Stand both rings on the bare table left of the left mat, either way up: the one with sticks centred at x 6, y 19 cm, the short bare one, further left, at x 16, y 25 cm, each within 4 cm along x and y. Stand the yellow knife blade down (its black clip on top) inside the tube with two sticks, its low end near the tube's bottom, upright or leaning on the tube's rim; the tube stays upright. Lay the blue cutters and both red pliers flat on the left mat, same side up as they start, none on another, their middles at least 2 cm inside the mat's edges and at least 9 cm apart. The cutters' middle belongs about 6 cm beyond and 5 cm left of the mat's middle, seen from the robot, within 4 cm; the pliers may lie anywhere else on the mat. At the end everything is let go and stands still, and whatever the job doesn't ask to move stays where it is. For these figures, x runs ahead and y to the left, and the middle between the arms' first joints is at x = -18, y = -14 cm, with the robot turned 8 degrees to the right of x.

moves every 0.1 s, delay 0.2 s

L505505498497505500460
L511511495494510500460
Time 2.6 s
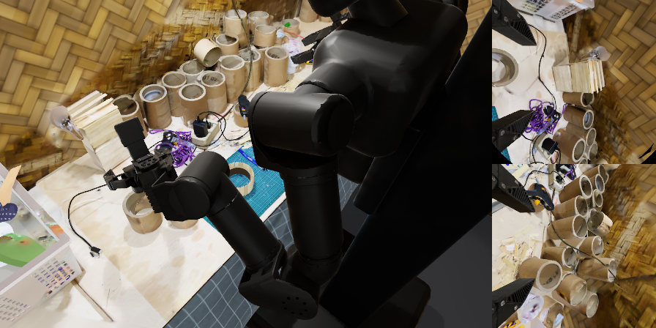C551 R537665504428560534543500590108e627650421 L425661382452555568583502556108e521652306

L517520490489515499460
L522525488485520499460
L524527487484522499473
L525529485484522499484
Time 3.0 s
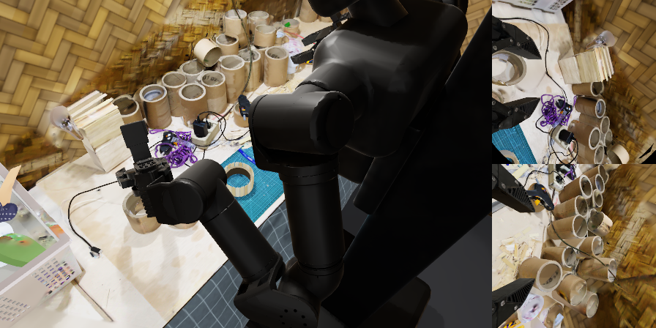C551 R537665504428560534543500590108e627650421 L432667380467565569593509536062e518646296

L525529485483522499493
L526529486483522499500
L526528487484523498500
L526529486484523498500
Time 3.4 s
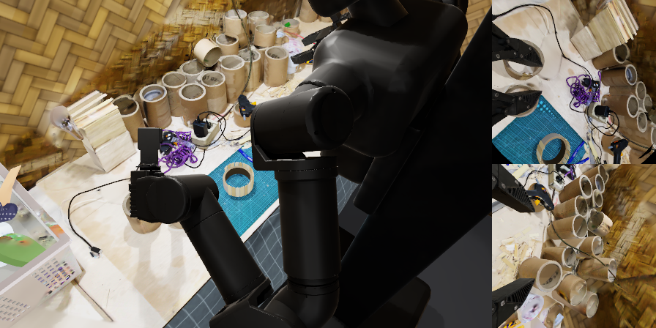C551 R537665504428560534543500590108e627650421 L441677375488580559599513502046e509634282

L525528486484523499500
L527528486484523498500
L526527486485522499500
L524525487485521499500
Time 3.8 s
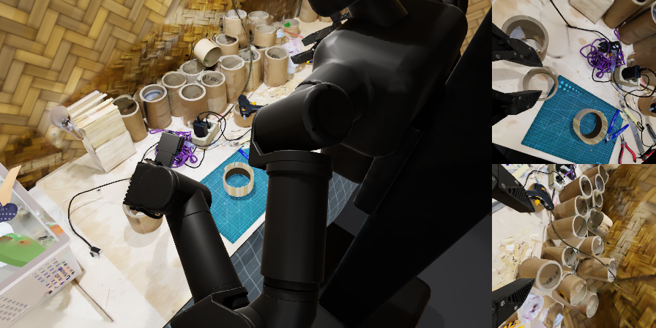C551 R537665504428560534543500590108e627650421 L451688370506591540594508467046e496622277

L520519490489515498500e468480503
L512512494493510499500
L506507497496505500500
L502503499
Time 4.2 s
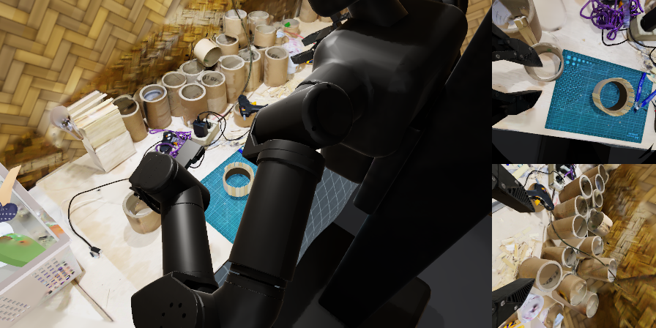C551 R537665504428560534543500590108e627650421 L459696366514596523584501446046e485614277

hold
hold
hold
L500506504
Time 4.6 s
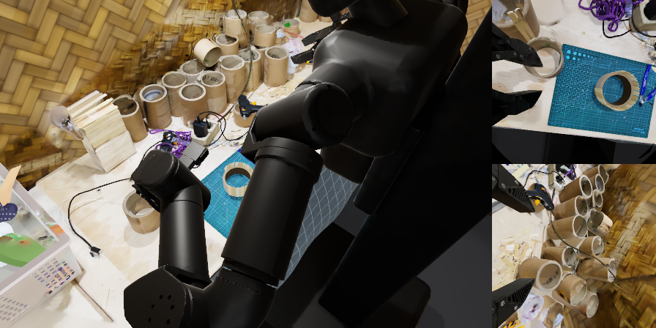C551 R537665504428560534543500590108e627650421 L459697365514597521583500445046e482613278

L500513509
L502516508
L503516505
L502510502500500499460
L500503500500500499460
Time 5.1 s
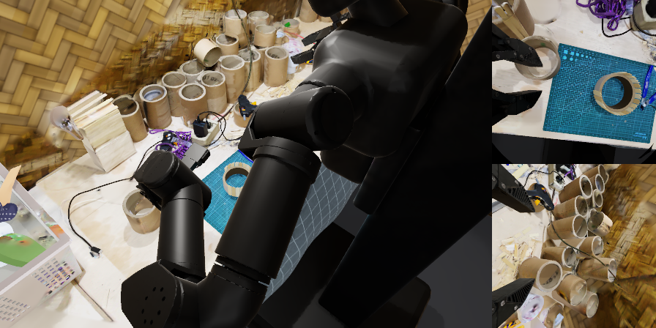C551 R537665504428560534543500590108e627650421 L460701368514597522583500445046e480614280

L500500500500500500464
L500500500500500500483
L500500500500500500492
L501500500500500500492
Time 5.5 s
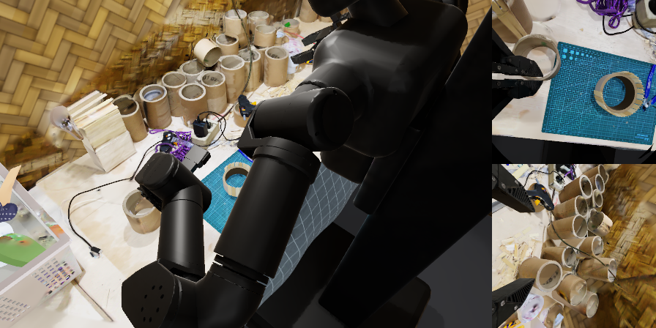C551 R537665504428560534543500590108e627650421 L460703368514597521583500445008e480615280

L501500500500500500492
L500491500
L500482500
L499486501
L500495500
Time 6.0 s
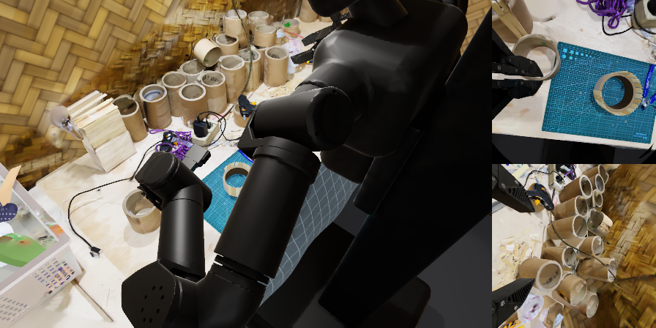C551 R537665504428560534543500590108e627650421 L460700368514597521583500445008e480615280

hold
hold
hold
hold
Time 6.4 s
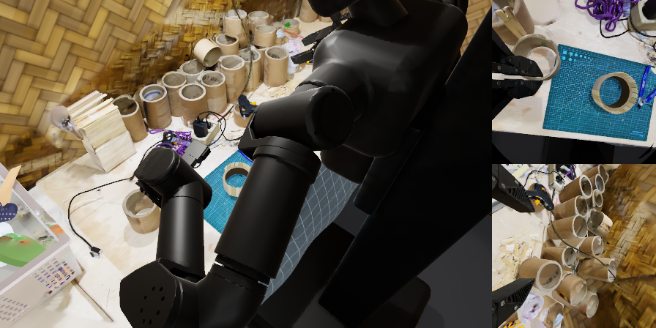C551 R537665504428560534543500590108e627650421 L460699368514597522583500445008e480613279

L499488494
L499476489
L494477467
L491484447
L475496439
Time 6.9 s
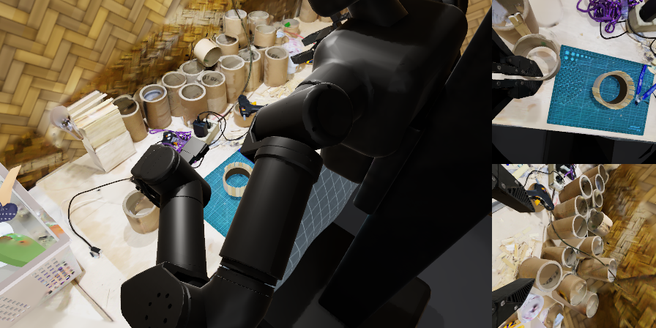C551 R537665504428560534543500590108e627650421 L459691363515596522582500443008e486611276

L460502444
L451507455
L451511463
L466521478
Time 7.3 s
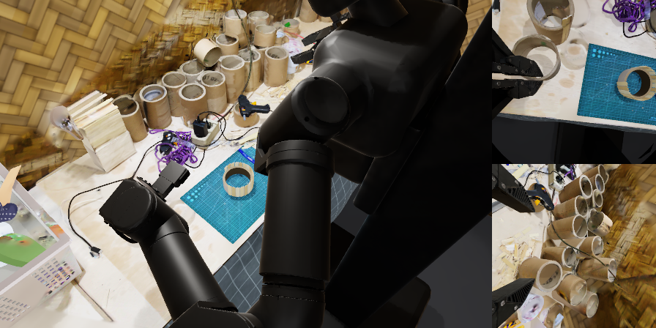C551 R537665504428560534543500590108e627650421 L447691342515596522583499444008e497609270

L482530490
L498527497
L500518498
L500509500500501500526
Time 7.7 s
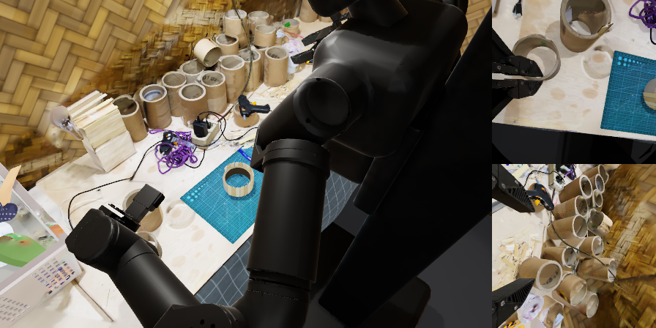C551 R537665504428560534543500590108e627650421 L437699336514597522584500445008e492609271

L500504500500500500526
L499501500500500500522
L499501500500500500509
hold
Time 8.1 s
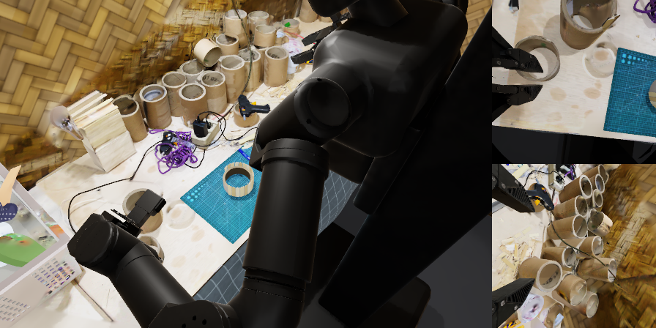C551 R537665504428560534543500590108e627650421 L437703336514597521583500445031e491609272

hold
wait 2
L500486500
L501472501
L510467518501500501513
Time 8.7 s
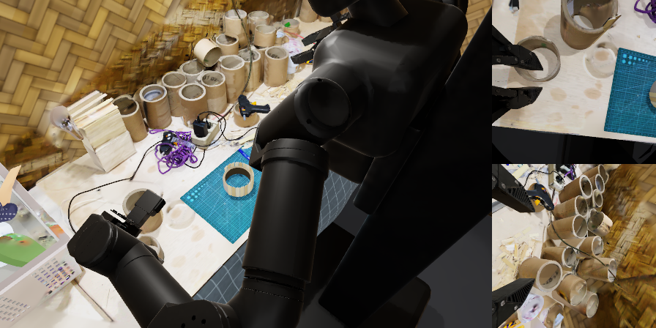C551 R537665504428560534543500590108e627650421 L438702336515597521583499445033e491609272

L520469534501500501513
L530483548500501500509
L533497555
L538503558
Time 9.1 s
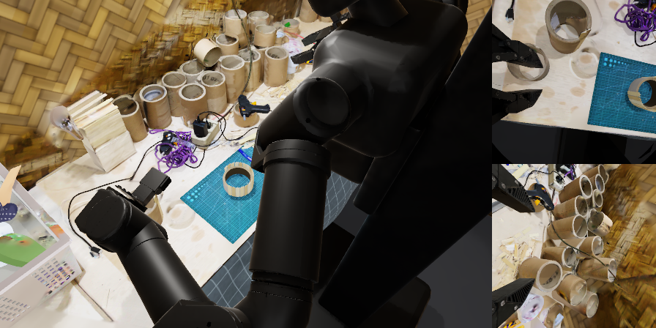C551 R537665504428560534543500590108e627650421 L444690347514597521584500446045e490609272

L538504557
L538504557
L536502556
L535502557
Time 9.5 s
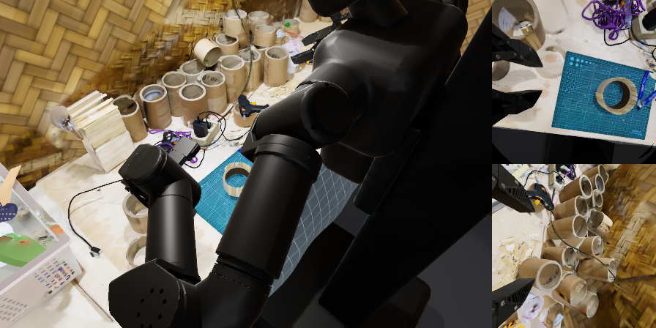C551 R537665504428560534543500590108e627650421 L457692367514597522584500446045e478610279

L538502565e480561562
L544501572e482561574
L545500573502503500500e481550582
L535499556502503500500e486531566
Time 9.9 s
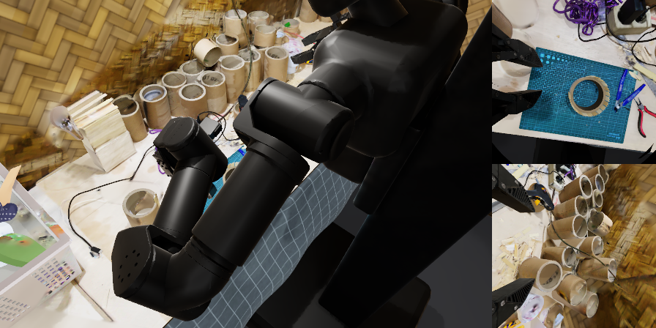C551 R537665504428560534543500590108e627650421 L471695389514597520585499447045e467623298

L521500534
L507501513
L503500504
hold
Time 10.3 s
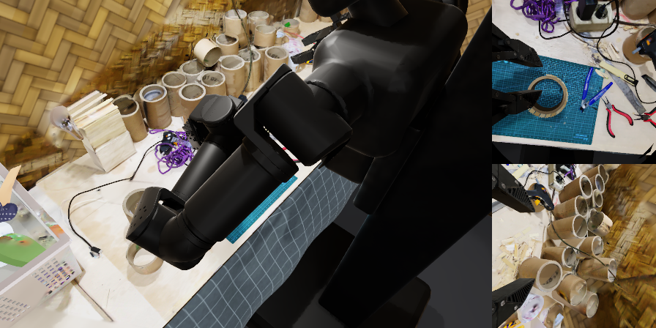C551 R537665504428560534543500590108e627650421 L481695405514596522583500444045e463634317

hold
L500510503
L499520505
L501524505
L503523504
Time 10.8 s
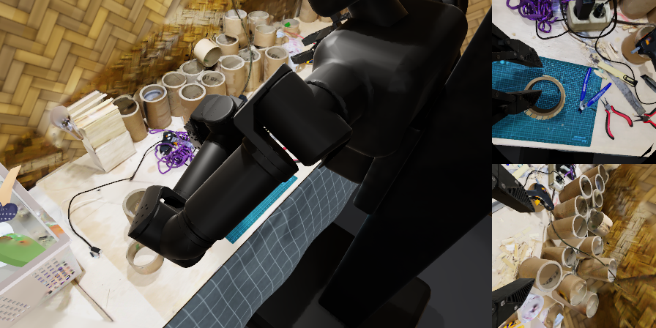C551 R537665504428560534543500590108e627650421 L481699406514597522583501444045e465636319

L504518504
L504514503
L502507502500500500460e509508500
L501503500500500500460e507506499
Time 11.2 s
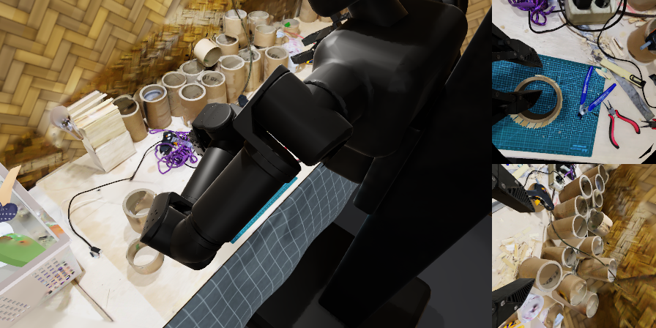C551 R537665504428560534543500590108e627650421 L481706408514597522583500444045e468639319

L502501500500499499464
L500500500500499499483
L500500500500500500488
L500500500500500500488
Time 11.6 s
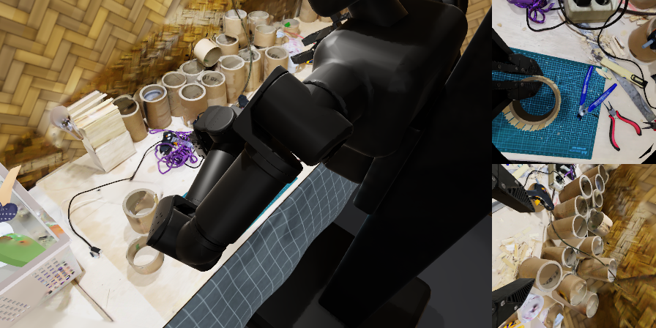C551 R537665504428560534543500590108e627650421 L482707408514597522583500445012e470641319

L501500500500500500488
L500491500
L500482500
L499486502
L499495502
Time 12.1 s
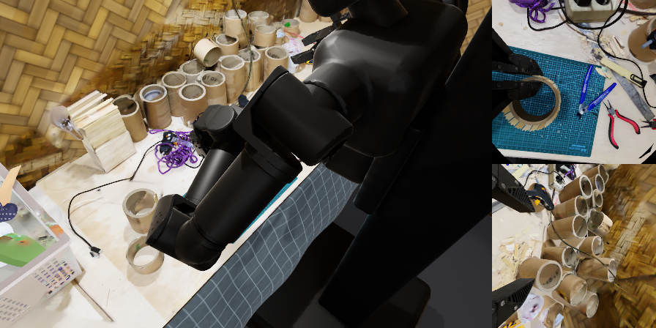C551 R537665504428560534543500590108e627650421 L482704407515597521584499445012e469640319

hold
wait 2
L498489495
L496478490
L484482473
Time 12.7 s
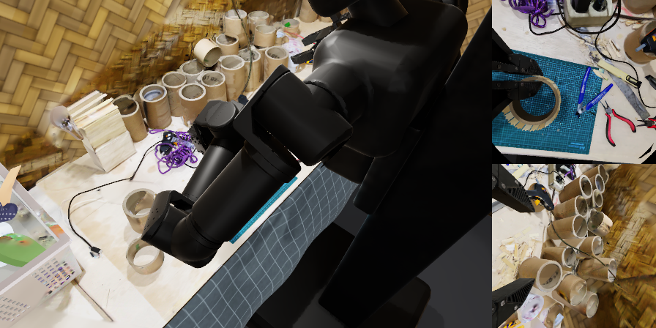C551 R537665504428560534543500590108e627650421 L482701407515597521583499445012e468638317

L477492456
L472499444
L473500443
L472500442e522456441
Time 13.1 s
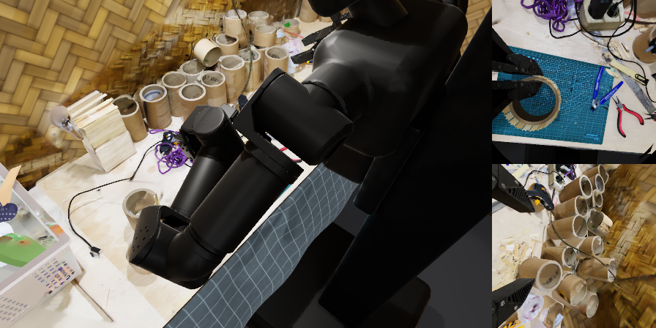C551 R537665504428560534543500590108e627650421 L475696395515596522583500444012e468631305

L472500441e523452448
L473502441
L482502459
L481502456
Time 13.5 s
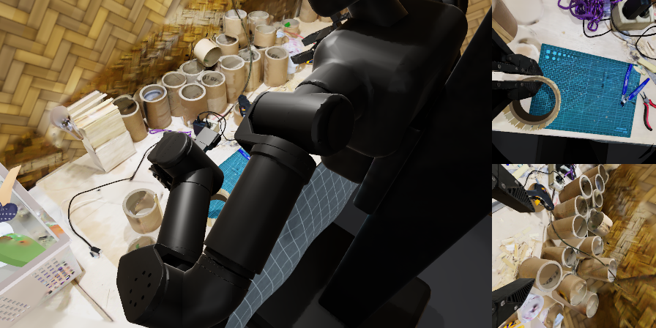C551 R537665504428560534543500590108e627650421 L464696372515596523583501444012e478615282

L480504455
L477510450
L486520470
L493529486
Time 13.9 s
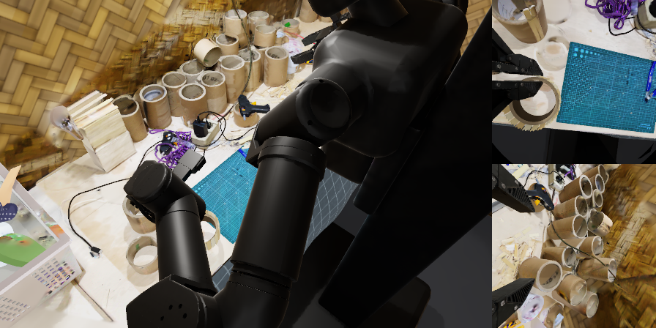C551 R537665504428560534543500590108e627650421 L456697355515596522583500444012e487609273

L500524497
L501516499
L500507500500500500522
L500503500500500500522
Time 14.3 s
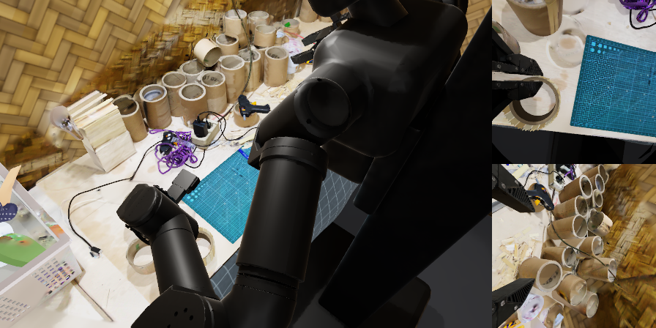C551 R537665504428560534543500590108e627650421 L454707352514597522583500445012e489609273

L499501501500500500519
L499501500500500500508
hold
hold
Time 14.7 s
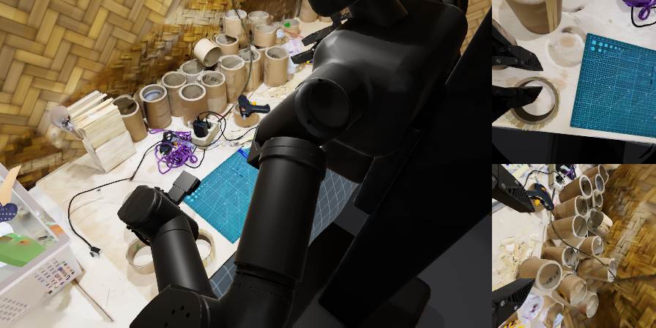C551 R537665504428560534543500590108e627650421 L454707352514597521583500445032e489610273

hold
hold
R497503493500494499460 L500489500
R494506486500488498460 L500478500
R491511478501480496460 L499466501
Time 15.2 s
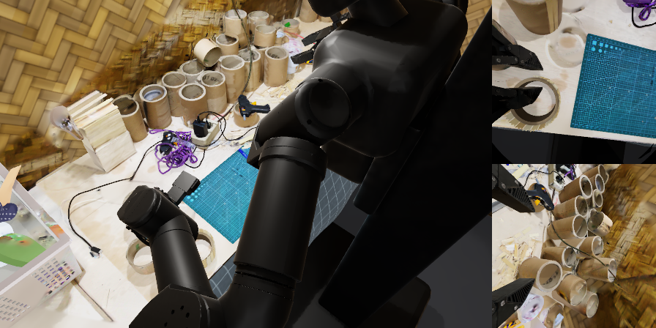C551 R536665503426560532540500592104e629649422 L454706351515597521583500445033e489609273

R489514472501474495471 L499460500
R489517469500472495487 L498467501
R489517469500472495494 L498477501
R489517469501472494500 L500489500
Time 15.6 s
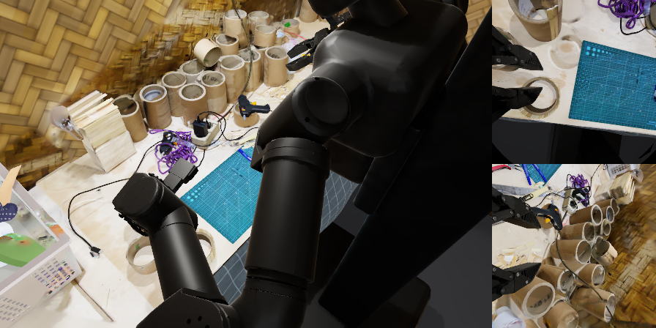C551 R531669493423563507506497600060e637643430 L454692352515597521583500445033e493608271

R489517469501472494500 L500496500
R488516469501472495500
R487515470501472495500
R487514470502472496500
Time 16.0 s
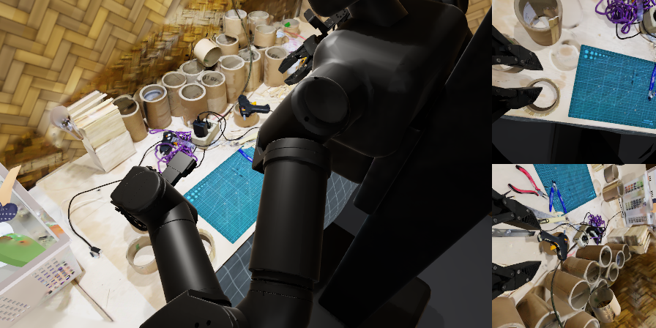C551 R526675481429568480471497596058e641636443 L454690352514597522583500445033e494608270

R487514470502472496500
R487514470502472496500e476489542
R486513471503471497500
R487513472504471498500
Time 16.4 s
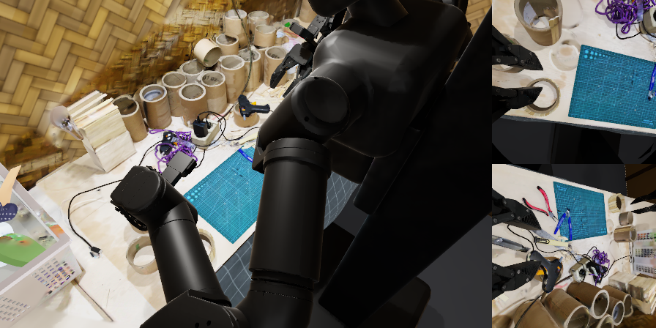C551 R521681466449573453431499573058e634632461 L454690352514597522583500445033e494608270

R485513471504472499500
R485513471504472499500
R484512470504471500500
R483511470505471500500
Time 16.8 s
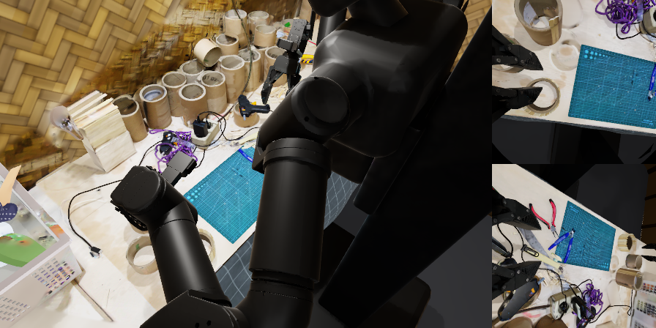C551 R516687454474577441408498538058e619633471 L454690352514597522583500445033e494608270

R483511470504472500500
R483511470504472500500
R483512471504472500500e445498508
R484511471504473500500e445493508
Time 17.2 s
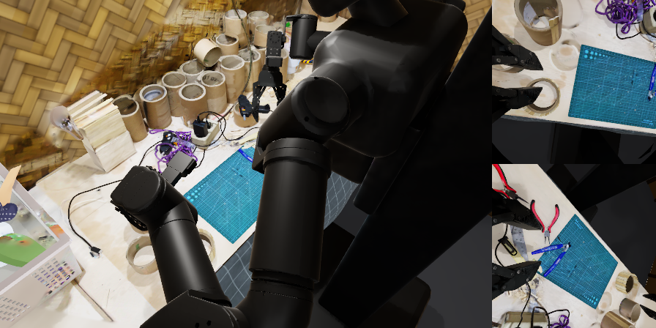C551 R511692441500581441400498497058e599638474 L454690352514597522583500445033e494608270

R486511475505473499500
R489508480504480499500
R490505485502487500500
R496503495501494500500e485490506
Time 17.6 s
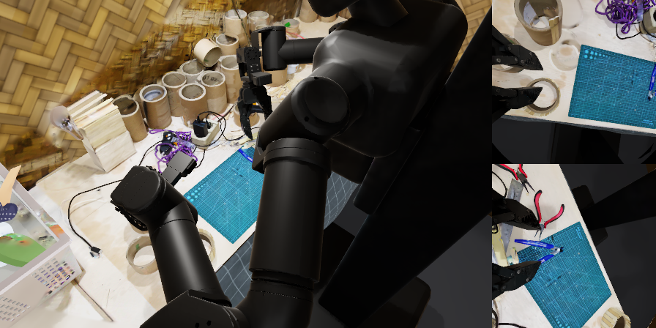C551 R506697430520583449407499462058e580637474 L454690352514597522583500445033e494608270

R498501498e494490509
R501501505
hold
hold
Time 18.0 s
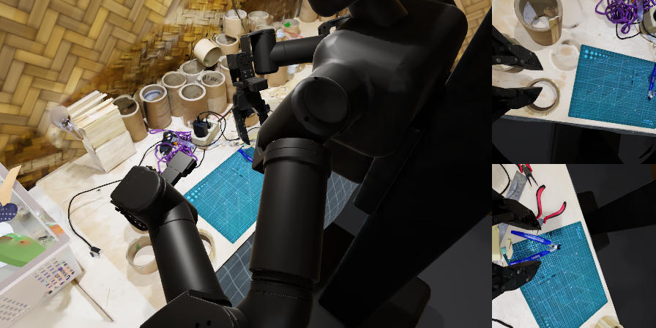C551 R505697429523584451409500457058e575636475 L454690352514597522583500445033e494608270

hold
R503513493500500500494
R506525485500500500494
R509531480500499499495
R509529480e498501498
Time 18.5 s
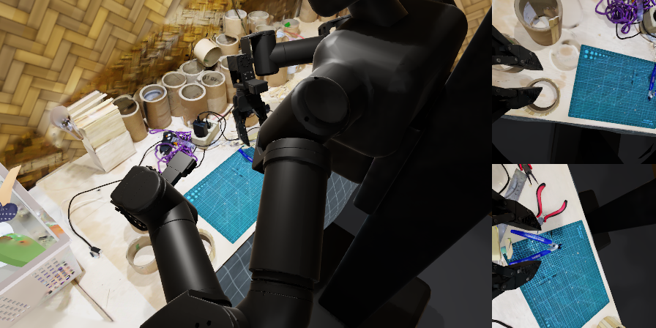C551 R505702427522584451409500458054e575636474 L454690352514597522583500445033e494608270

R507522484e497498502
R507517493
R503509498500500500460
R501503498500500500460
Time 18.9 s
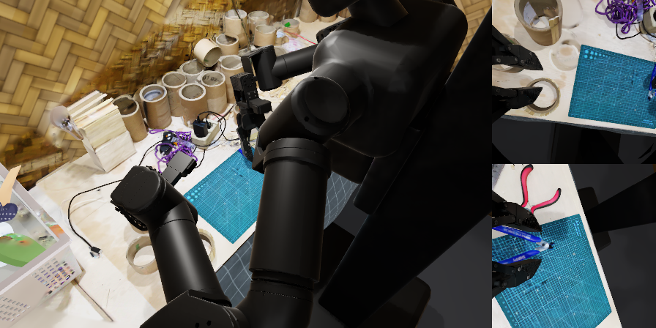C551 R508711421523584451409500457052e575638473 L454690352514597522583500445033e494608270

R500500499500500500460
R501501499500500500472
R501501499500500500472
R500501499500499500472
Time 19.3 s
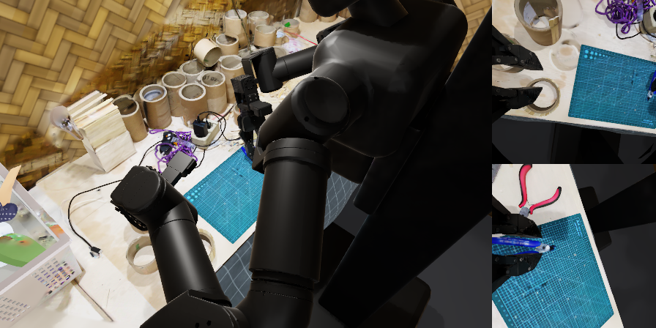C551 R508712421523584451409500458029e575638473 L454690352514597522583500445033e494608270

R500492499
R500483499
R499485500
R498493502e500494506
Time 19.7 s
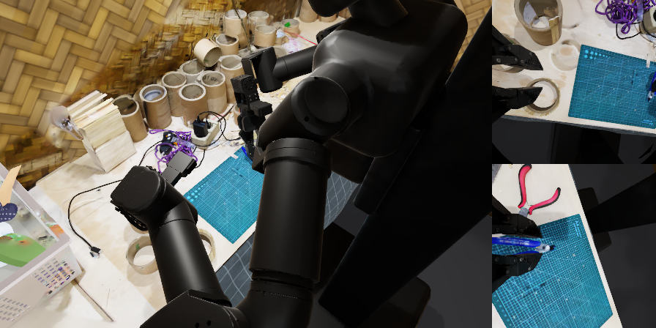C551 R509709420524584451410500457029e575637473 L454690352514597522583500445033e494608270

R500498502e499495505
R500499502
hold
hold
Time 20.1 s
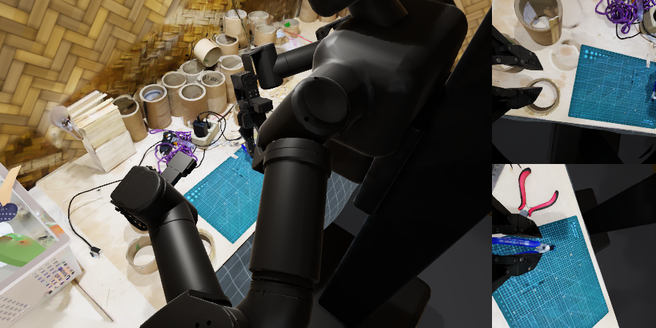C551 R508708420523584451410500457029e575636475 L454690352514597522583500445033e494608270

hold
R495489497500504500490
R491480494500508500490
R481485486500516501490
R473495479500524500490
R471500474499527500490
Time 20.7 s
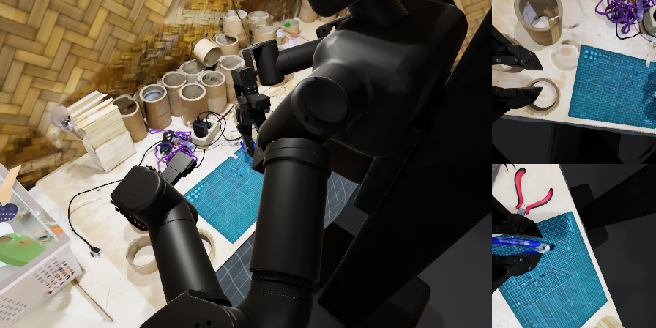C551 R503703418516584449405500470029e576637474 L454690352514597522583500445033e494608270

R469499472499527500490
R470499471499526500490
R469498470499527501490
R470498471499527501490
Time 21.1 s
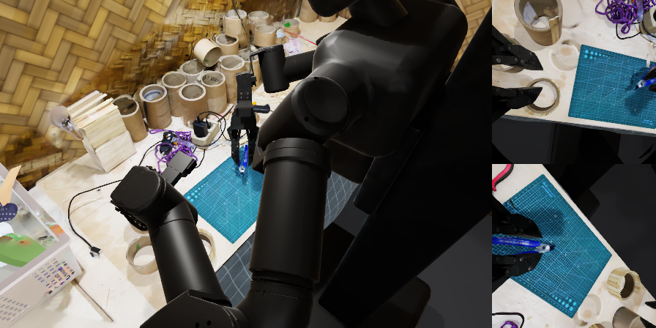C551 R492703411497585447400500506029e577641469 L454690352514597522583500445033e494608270

R470498470498526500490
R470498470498526500490
R470498471499526500490
R481510478499516500490e490510468
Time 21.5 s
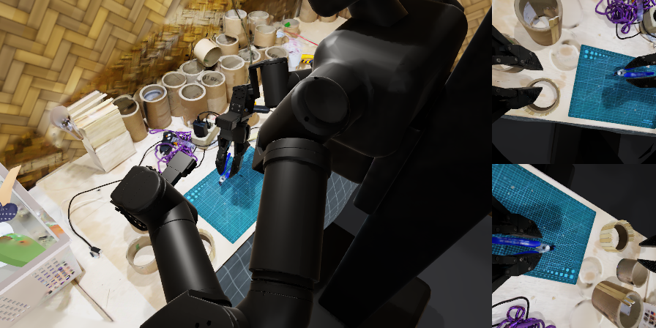C551 R476703400473585454413499550029e574650455 L454690352514597522583500445033e494608270

R491524484498508500490e499506481
R498526497500504499490
R501518497
R500508498500500500526
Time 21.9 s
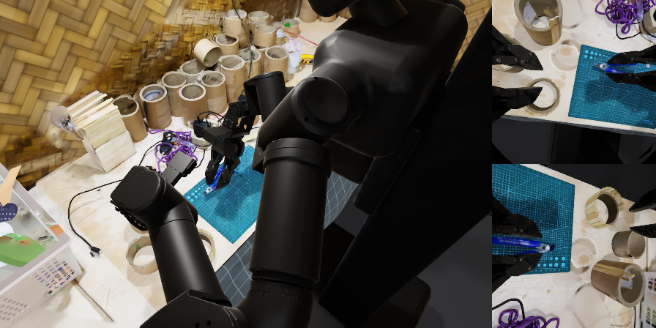C551 R471710395465584458423500564029e571653444 L454690352514597522583500445033e494608270

R501504498500500500526
R499501499500500500522
R499501499500499500508e498498504
R500500499e498498504
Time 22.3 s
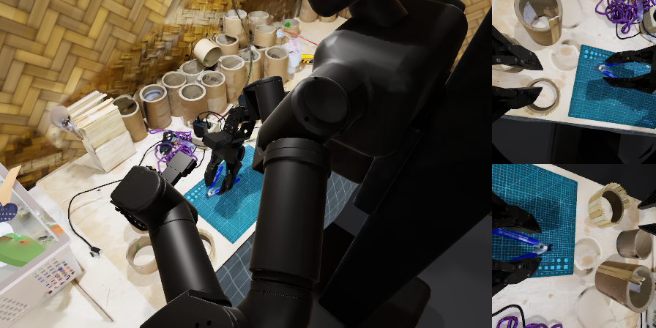C551 R471712394465584459423500564049e571654443 L454690352514597522583500445033e494608270

hold
hold
hold
hold
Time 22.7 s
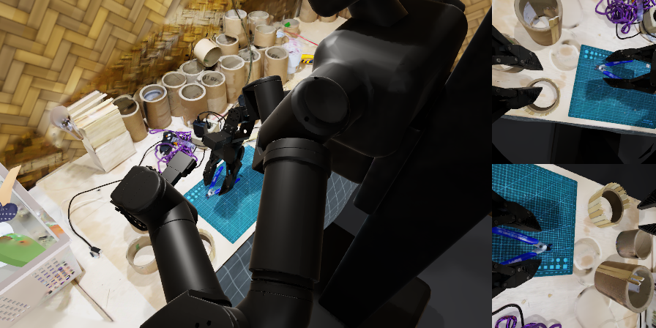C551 R470712394465584458423499563053e571653444 L454690352514597522583500445033e494608270

hold
hold
hold
R500485500
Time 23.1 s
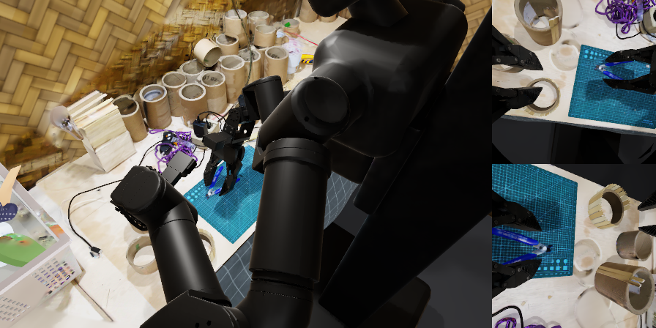C551 R471712394466584458422500563053e570653445 L454690352514597522583500445033e494608270

R500470500
R505461506501490502494
R513461511503480502494
R517478521506475503500
R518492522506472504500
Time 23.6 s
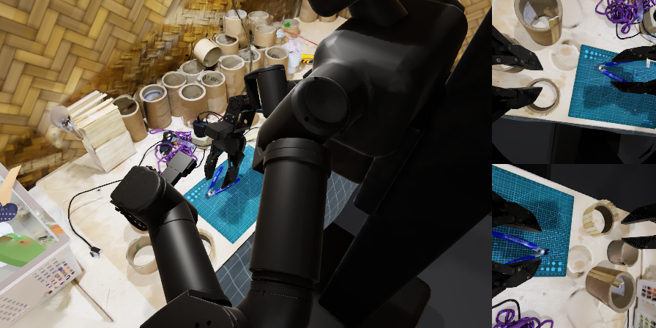C551 R475699395472584454414500552049e569649453 L454690352514597522583500445033e494608270

R523501524506471502500e505473542
R522501525506472502500e502473536
R520501525507472503500
R521502524507471503500
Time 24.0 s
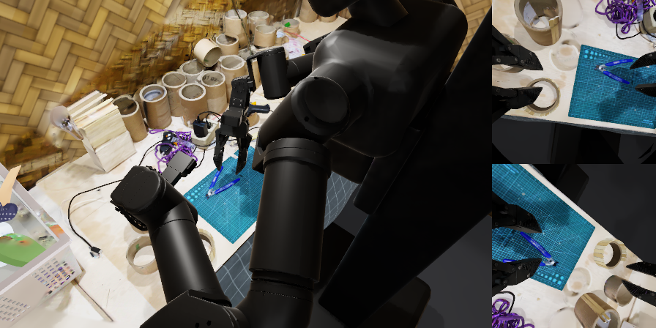C551 R483696401486586451402493516048e570640468 L454690352514597522583500445033e494608270

R521501523506471502500
R521501524506472502500
R521501523506472502500
R522501523506472502500
